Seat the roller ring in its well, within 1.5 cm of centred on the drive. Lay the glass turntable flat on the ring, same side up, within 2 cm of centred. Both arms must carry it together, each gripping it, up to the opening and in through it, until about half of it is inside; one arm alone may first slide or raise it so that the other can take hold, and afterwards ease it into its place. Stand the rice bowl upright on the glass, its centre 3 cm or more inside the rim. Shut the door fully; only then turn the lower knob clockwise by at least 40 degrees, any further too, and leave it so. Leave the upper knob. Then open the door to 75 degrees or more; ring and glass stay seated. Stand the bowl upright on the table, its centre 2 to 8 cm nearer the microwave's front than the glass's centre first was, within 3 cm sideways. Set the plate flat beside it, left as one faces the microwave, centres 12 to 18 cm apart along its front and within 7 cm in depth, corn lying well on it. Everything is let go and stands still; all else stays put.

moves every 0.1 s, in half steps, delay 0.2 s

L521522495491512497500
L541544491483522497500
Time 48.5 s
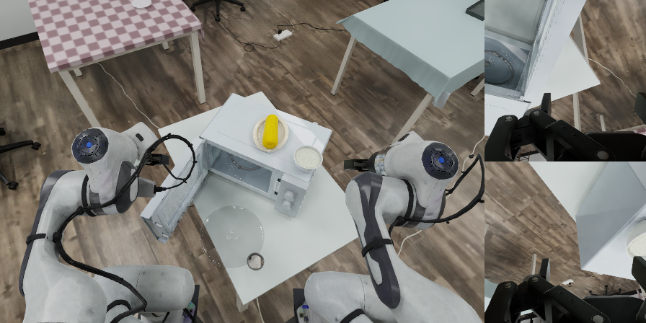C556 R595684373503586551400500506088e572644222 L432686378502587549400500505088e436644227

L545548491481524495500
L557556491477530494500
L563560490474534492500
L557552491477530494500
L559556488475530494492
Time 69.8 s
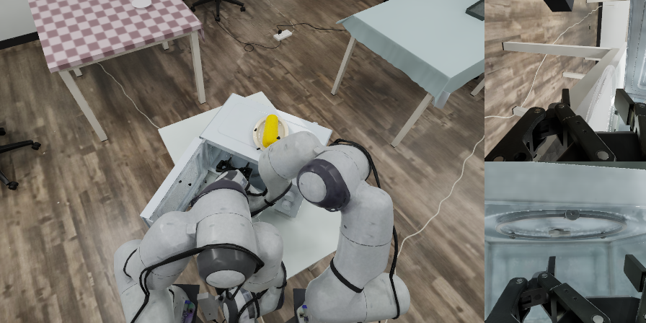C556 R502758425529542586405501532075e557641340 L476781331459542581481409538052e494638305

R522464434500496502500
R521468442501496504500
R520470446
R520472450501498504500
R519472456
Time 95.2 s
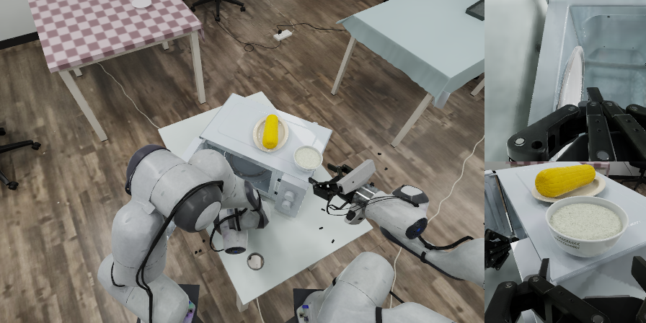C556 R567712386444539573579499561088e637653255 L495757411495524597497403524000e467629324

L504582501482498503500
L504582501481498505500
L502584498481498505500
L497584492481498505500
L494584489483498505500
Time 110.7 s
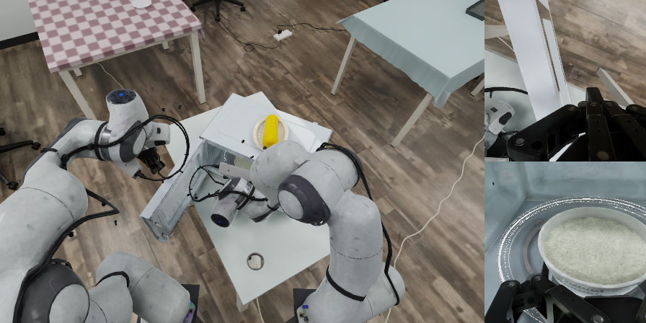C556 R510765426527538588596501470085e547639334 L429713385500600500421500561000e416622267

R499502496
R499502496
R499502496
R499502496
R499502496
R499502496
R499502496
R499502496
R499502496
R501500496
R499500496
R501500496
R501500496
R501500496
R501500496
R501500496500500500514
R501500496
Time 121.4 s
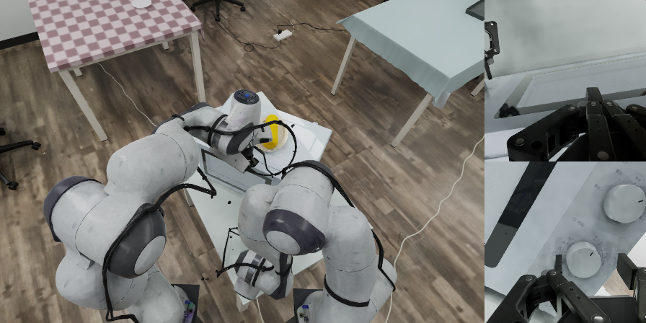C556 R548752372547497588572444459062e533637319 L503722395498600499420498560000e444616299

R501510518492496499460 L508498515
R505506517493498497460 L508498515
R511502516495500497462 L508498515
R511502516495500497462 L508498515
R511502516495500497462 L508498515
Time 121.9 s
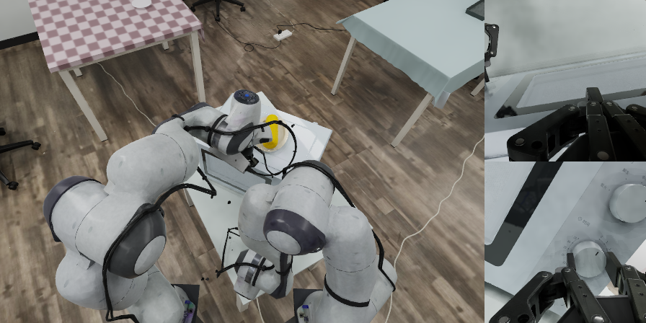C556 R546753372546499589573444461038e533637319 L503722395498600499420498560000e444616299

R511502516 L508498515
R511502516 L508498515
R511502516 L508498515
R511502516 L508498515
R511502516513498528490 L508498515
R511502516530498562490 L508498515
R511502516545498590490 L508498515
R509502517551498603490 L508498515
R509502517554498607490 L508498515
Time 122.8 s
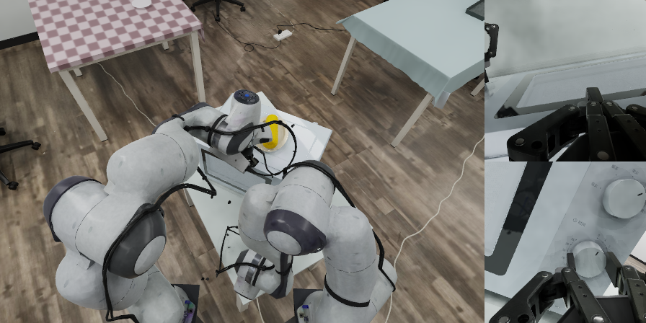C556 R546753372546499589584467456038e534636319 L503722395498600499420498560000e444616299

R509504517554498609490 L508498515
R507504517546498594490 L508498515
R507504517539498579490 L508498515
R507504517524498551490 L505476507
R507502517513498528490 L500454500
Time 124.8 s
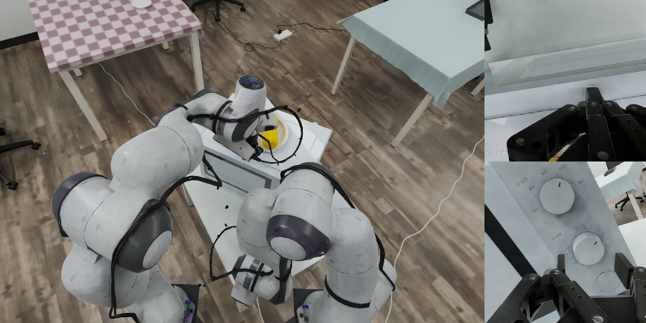C556 R543753367545501589577550460057e533635316 L507714401498600501420498559000e446617301

R494498473 L494504499
R494498475 L493504497
R494498477 L493504497
R494498477 L493504497
R493500481 L493502497
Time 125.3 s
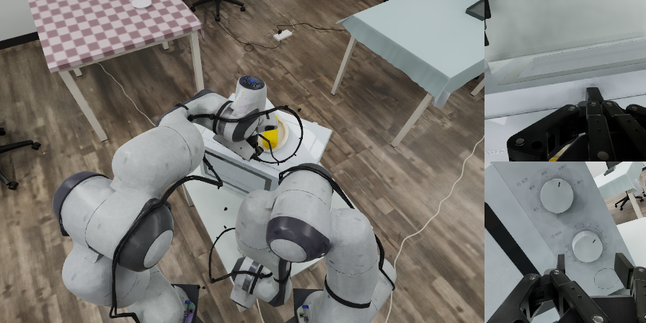C556 R543753366545501589577550460057e533635315 L507714401498600500420498560000e447617302

R494504487 L493502497
R497506494 L495502497
R500508498 L497502494
R502508500 L499502494
R502506502 L499502494
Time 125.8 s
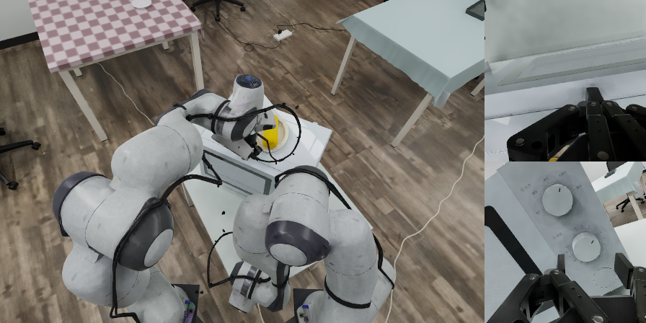C556 R542752363545500589577550461057e532635314 L506714401500600500420500560000e446617302

R502504502 L499502494
L499500494
R503500504 L499500496
R503498504
R505498503
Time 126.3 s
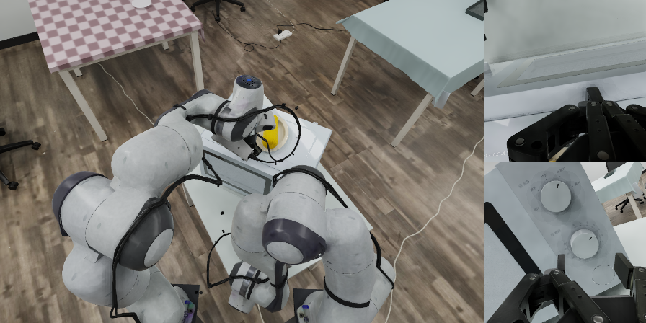C556 R542753363546500589577550461057e531637315 L506715401499600499420500560000e446617302

R505498503
R505498503
R503498504
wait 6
L500502498
L500506498
L500510498
L500512498
L502514500
L502514500
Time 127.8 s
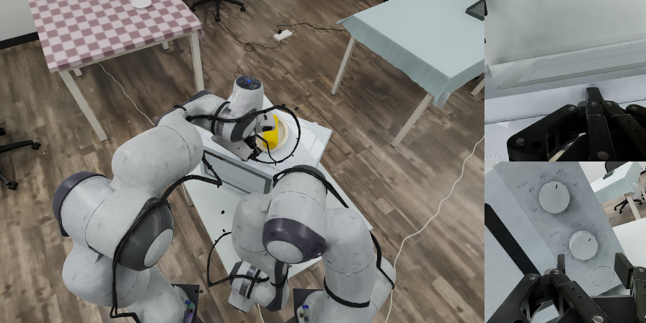C556 R542753363546500589577550460057e531637315 L506716401499600499420500560000e446617302

L502518500502502498500
L502522500
L496522490
L491522483
L483522470
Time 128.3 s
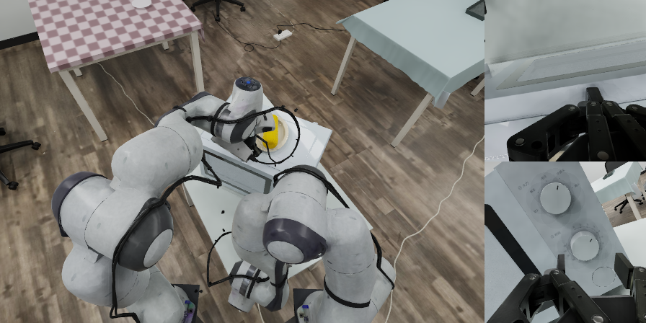C556 R542753363546500589577550460057e531636315 L506716401500600500420500561000e446617301

L476522461
L466522451
L459522444
L452522443
L446522444
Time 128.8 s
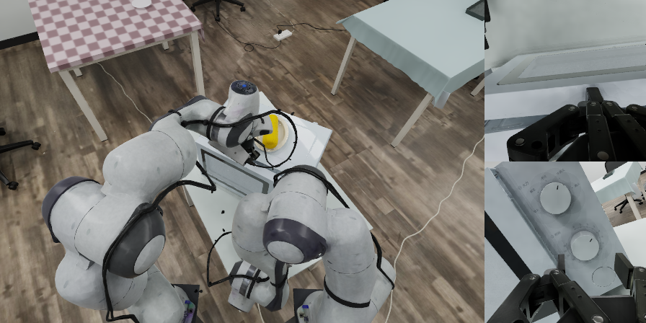C556 R542753363546500589577550460057e531636315 L504716397502600500421501561000e443616298

L443522446
L439522449503500508500
L454498467503500508500
L469472485503500508500
L498466514503500508500
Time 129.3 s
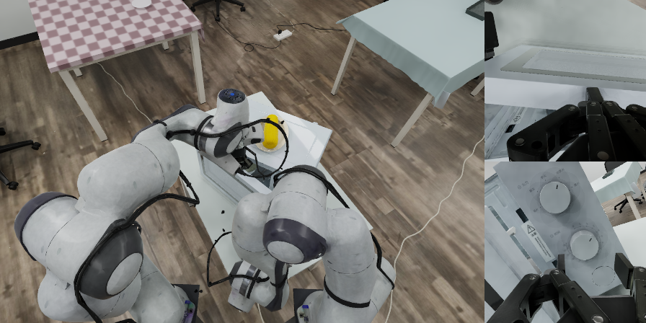C556 R542753363546500589577550460057e531636315 L497716387504600499421504561000e435616291

L519462542504500510500
L538476561504498510500
L550494573502498510500
L545532566500498510500
L537562553498496511500
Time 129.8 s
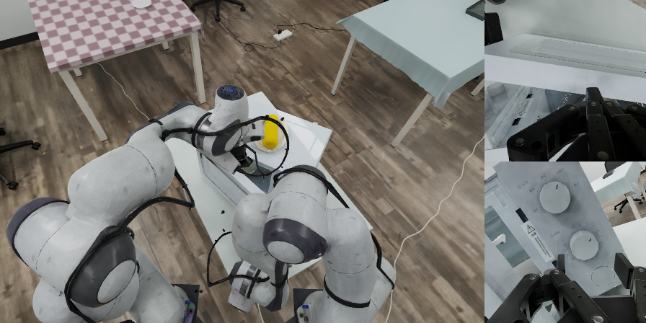C556 R542753363546500589577550460057e531636315 L500710390504600501422503562000e435616290

L515572528497496509500
L497568509499496506500
L475544482
L455522463
L435506450
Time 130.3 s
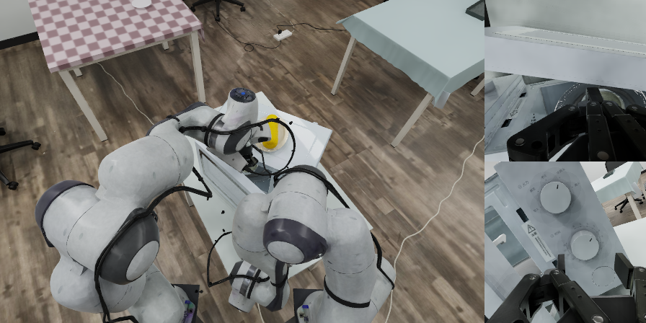C556 R542753363546500589577550460057e531636315 L503721393500600499422501562000e440616295

L419496440
L418490444
L409490448504498501500
L403492451505498503500
L408494460505500503500
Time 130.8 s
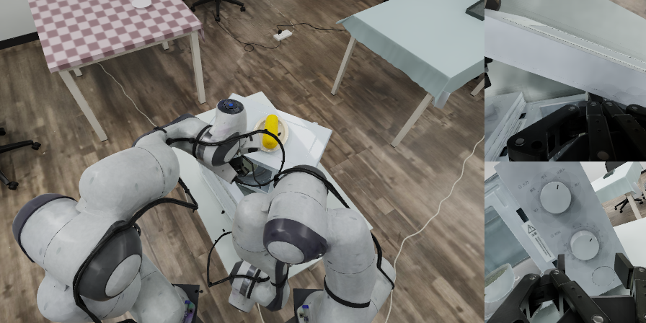C556 R542753363546500589577550460057e531636315 L493723383502600498421503561000e433616288

L401494463505500505500
L396494468505502505500
L401494474505502505500
R476504516491498493507 L395492478503502506500e462520429
R451508534482496489507 L390492483503502506500e467522432
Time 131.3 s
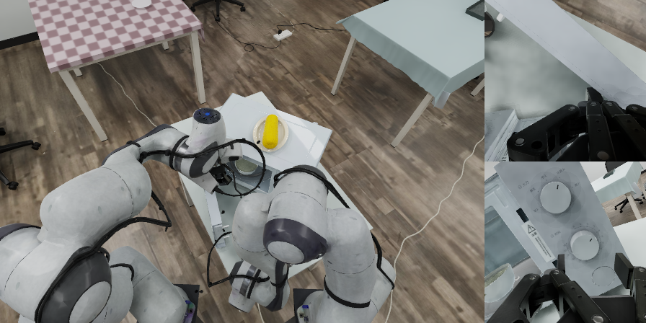C556 R542753363546500589577550460057e531636315 L480723377502600498420503560000e425618278

R442508542478496487507 L397492490505502505500
R434508553476496488508 L398492496505502505500
R431508560474496488507 L401492500505502505500
R438510557476496488507 L407490503503502506500
R439512561476496488507 L416490506503502506500
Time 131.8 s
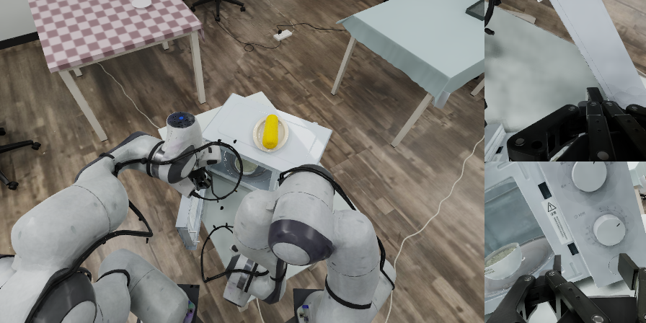C556 R531755370540509591584537459072e534633314 L464723374503600499420503560000e420621269

R435514563473494486507 L424490508503502506500
R439516563476494488507 L435492509503502508500
R440514566476494488510 L435492511503500508500
R441516572476492488510 L435492511503500508500
R442516570476492488509 L435490513503500508500
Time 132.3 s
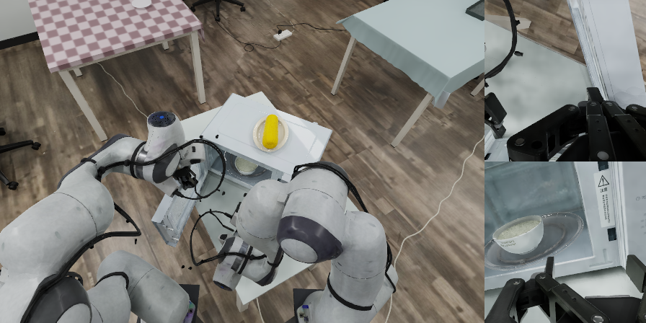C556 R519756381535520591589522461079e539631315 L454723375503600499420503560000e418622265

R445518576476492488500 L447464511503502508500
R448518581476492488500 L459438509503502508500
R450520581478492489500 L469420507503502508500
R462522589480492491500 L464412506503500508500
R471526596483494493500 L458414505503500506500
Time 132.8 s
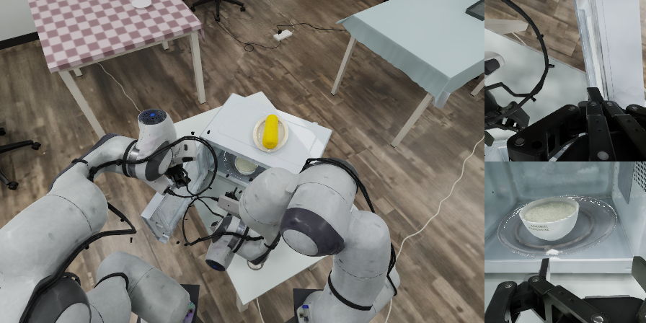C556 R509757394529532590594507467088e543630317 L449719376503600499420503560000e417623264

R479532595485496494500 L456422503503498506500
R491536581489500498500 L434434503505496505519
R498540565494502499500 L411444502505494505519
R502542548496504501500 L407456501505494505519
R503542542496506501500 L395462501505492505523
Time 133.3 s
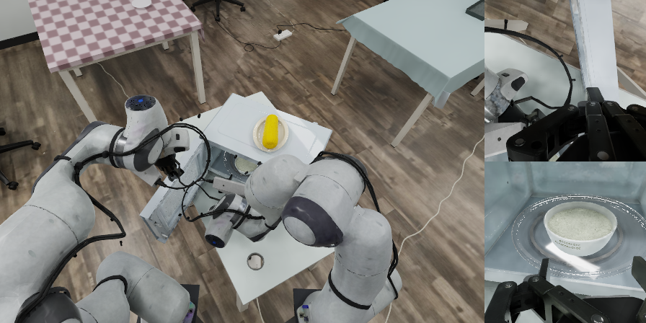C556 R506757408526538589596500473088e545631321 L443708376504600500420503559014e416625259

R503540542498506502500 L389466500505492505518
R503536544498506502500 L389468500505492505516
R502536536498506502500 L384468498505490505521
R498534527498506502500 L382468497505490505517
R497532521498506502500 L384468496505490507517
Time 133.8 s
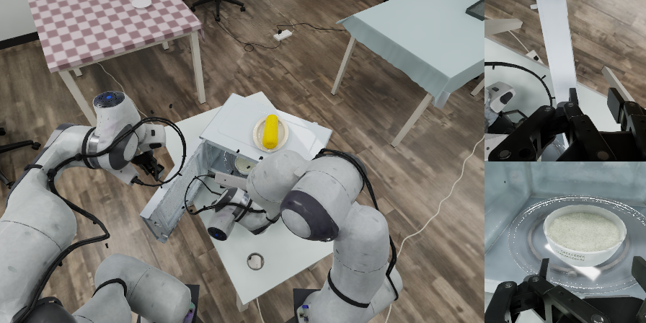C556 R507759413526538589596499473088e545633324 L428704376506600502417503555037e415628254

R495530517 L382466495505490507526
R496530515 L384466495505492507517
R496530515 L390468494503492506516
R498530512 L412474494501494506500e507500495
R499524508 L420476495501494508517e506498499
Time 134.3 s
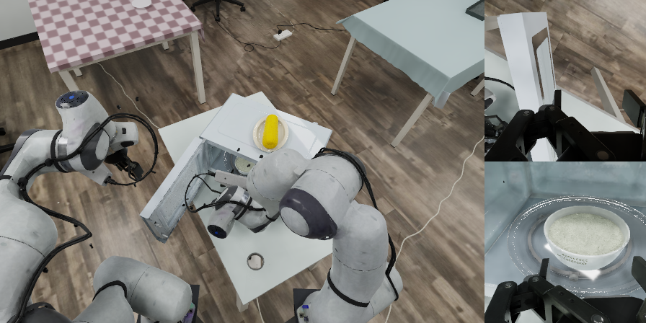C556 R507760415526538589596499472088e545634325 L411701375507600506414503551071e416629251

R501516504 L428478495501494508517
L431478497499494508516
R501494496 L433480497499496508500
R501490494 L435482496498496511500
R501490494 L439484498498496511500
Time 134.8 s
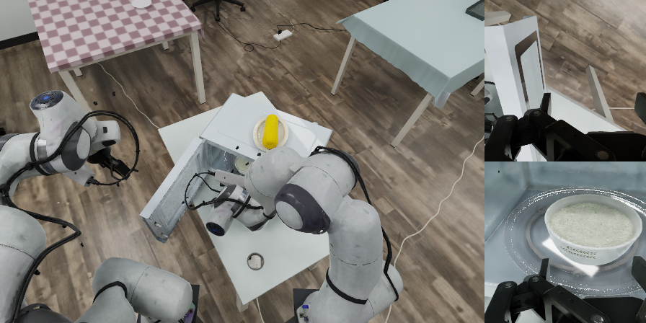C556 R507764417528540588595499470088e544637329 L403699375509599508413504548088e416630250

R503492493 L443486497498496511500
R505494495 L445486497498496511500
R505494495 L445486497498496511500
R505494495 L445486497496496511500
R505494495 L451488498496496511500
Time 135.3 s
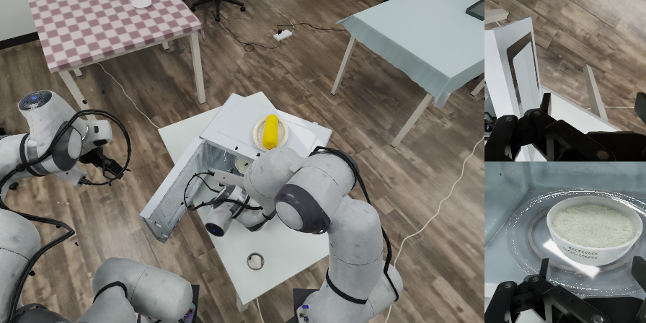C556 R506763416528539588595500470088e544637328 L399698375509599509412503547088e416630250

R505494495 L455488497496498511500
R505494495 L459490497496498511500
R503496495 L461490496496498511500
R502498498 L461492496496498511500
L461492498496498511500
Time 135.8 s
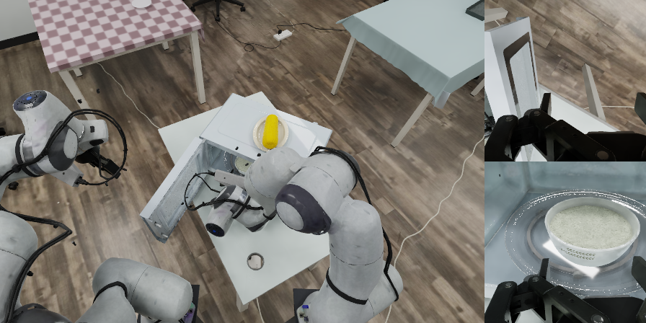C556 R507763416528539588595500470088e544636328 L397697375509599510412503547088e415630250

L467492499495498509500
L478494502495498507500
L488498502
L495502505
L499504504
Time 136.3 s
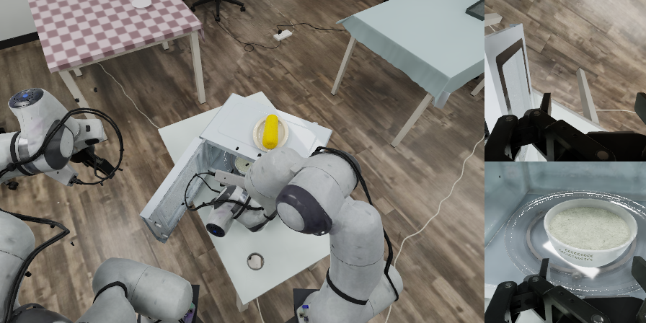C556 R507762416528539588595500470088e544636328 L393696374505600509411500546088e416630250

L500502502
L502500502
L504498501
L504498499
L504498499
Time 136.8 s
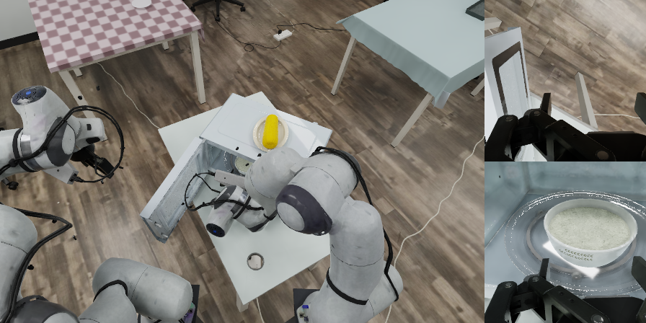C556 R507762416528539588595500470088e544636328 L392697374504600507411500546088e416628252

L504498499
L504498499
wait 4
R502510510
R505518519
R507520529
R506522538
R505520546
R502516550
R500514551502494500500
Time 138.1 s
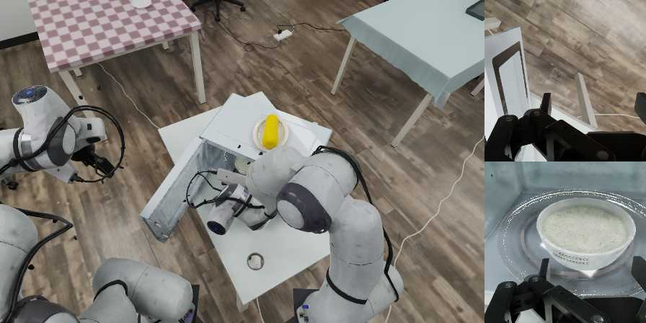C556 R510764418530540587595500468088e545637329 L392696374503600507411500546088e416628252

R500510553502492498500
R501510546502492498500
R501508542502492498500
R497506533501492496500
R496502525501492496500 L504504499
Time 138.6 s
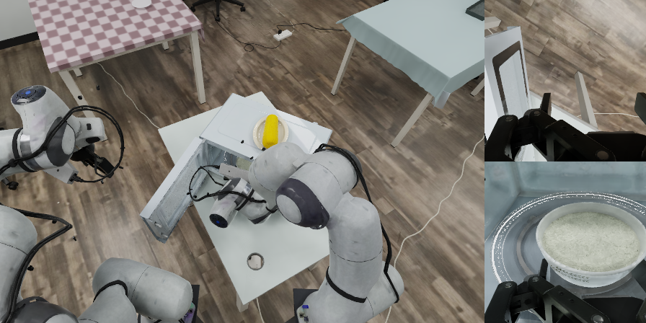C556 R511765424529540587594501467088e545638332 L392696374504600507411500546088e416629252

R493502519503492495500 L504504499
R493502517503492495500 L502502500
R493504517503492495500
R493504517503492495500
R493504517503492495500
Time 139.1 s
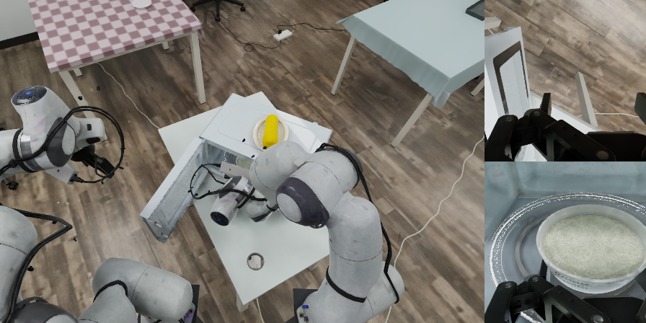C556 R511765425529541587594502467088e546639332 L392696374504600507411500546088e416629252

R494504515501494496500
R496504511501496496460
R495502505500498498460
R494500501500498498460
R496502499500500500460
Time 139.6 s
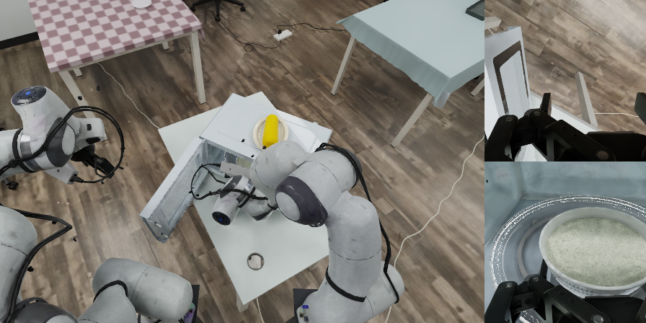C556 R511765427528539588595500470085e546639333 L392696374504600507411500546088e416629251

R496502499500500500460
R496502499500500500460
R496502499
R498502498
hold
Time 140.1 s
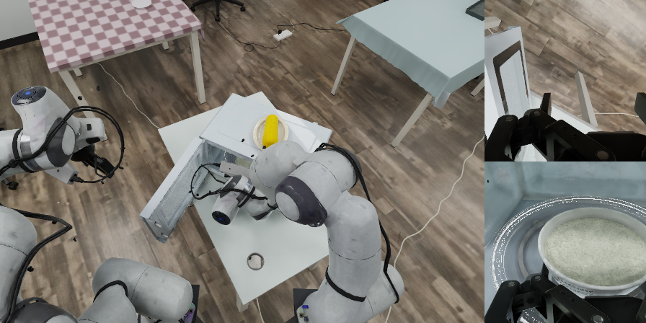C556 R511765428527539588595500470085e545639333 L392696374504600507411500546088e416629251

hold
R497492492
R496482486
R493472481
R494462477
R497452470
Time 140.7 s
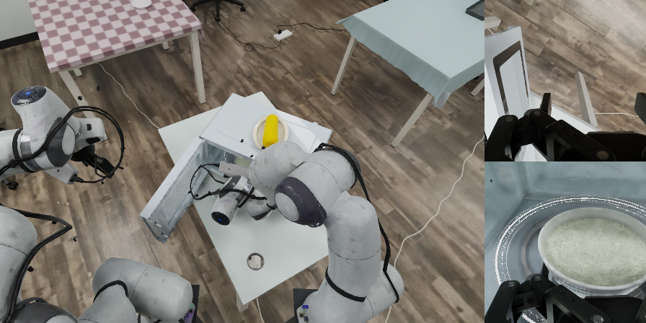C556 R509765427527539588596500471085e545639333 L392696374504600507411500546088e416629251

R500444464
R502436449
R502434435
R504436414502500500490
R506440400502498498490
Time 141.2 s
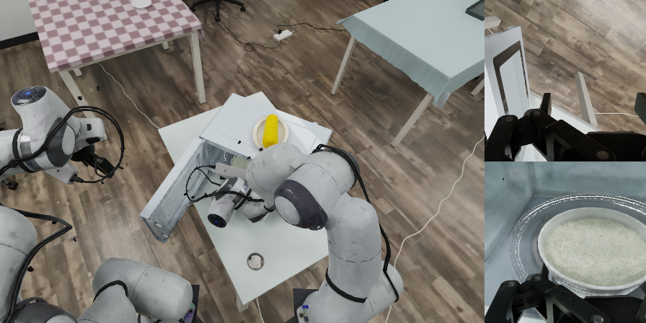C556 R505763423525540588596500472085e544637330 L392696374504600507411500546088e416629251

R515446417
R519448414506498499490
R520452410508498499490
R520454414508498501490
R519460406508496501490
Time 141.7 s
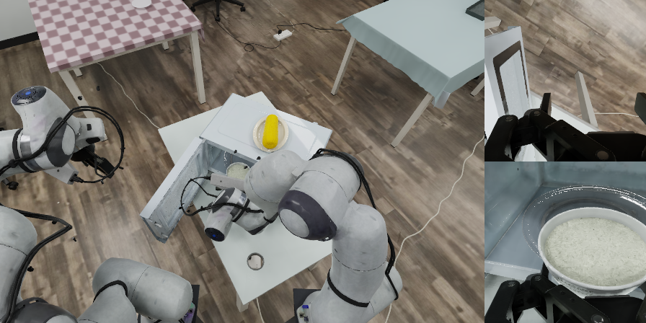C556 R501761408521542588597499478085e544633323 L392696374504600507411500546088e416629251

R521462401509496503490
R522462413509498503490
R526470413509496503490
R528476412509496503490
R530478422509496503490
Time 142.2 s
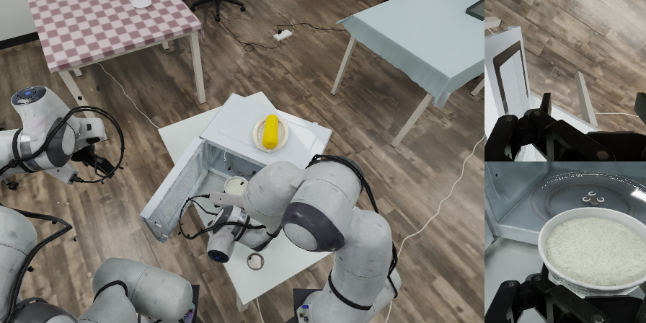C556 R500763392515542589599499485085e543630317 L392696374504600507411500546088e416629251

R530488424509496503490
R530494424509494503490
R530494432511494502490
R527506431511494502490
R524512435511494502490
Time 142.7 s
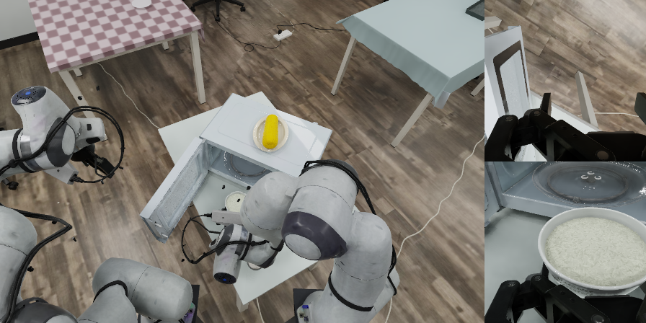C556 R501768377509543590600499491085e541630315 L393696374504600507411500546088e416629251

R520512448509494503490
R518514459509496503490
R517510469509496503490
R515506477509496503490
R512504486509496505490
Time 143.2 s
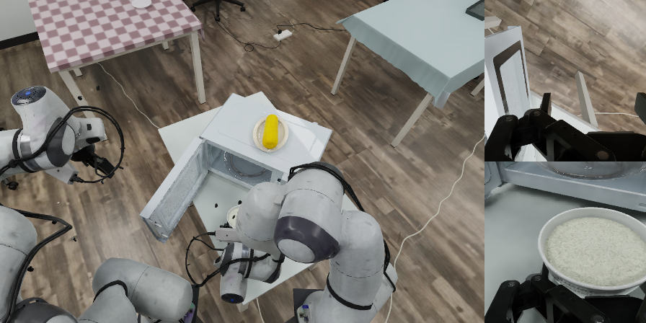C556 R503775367506543590600498495085e536633315 L393696374504600507411500546088e416629251

R511500494509498505490
R508498499509498505490
R507490503509500505490
R503490506509500505490
R501490508509500505490
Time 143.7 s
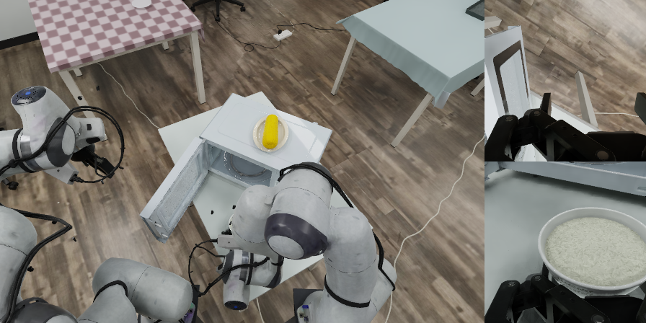C556 R504780364505543590600498496085e533636317 L393696374504600507411500546088e416629251

R501494508507500505490
R503500506507500505490
R505500505505500505490
R505500503
R505500503
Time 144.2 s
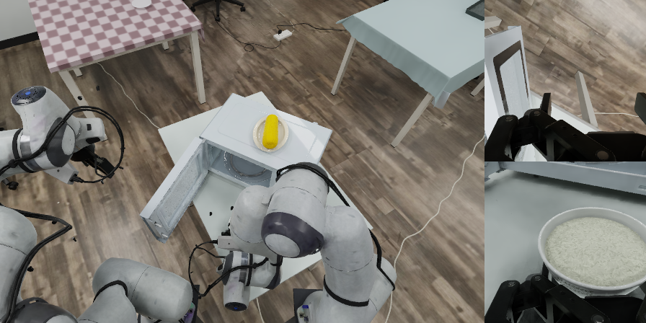C556 R504780364504541591600499496085e531638318 L393696374504600507411500546088e416629251

R505500503
R505500503
R505500503
R507500503
R507500503
